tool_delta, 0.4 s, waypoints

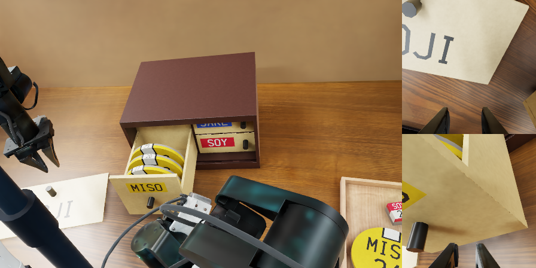R -168 620 385, -25 38 89, 76 65 -7, 13. L -441 553 503, 14 98 -13, 91 -8 40, 23. Camera 700, -12 71 70, 99 16 0

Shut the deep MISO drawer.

R501501500500500500499 L552447538514500533501
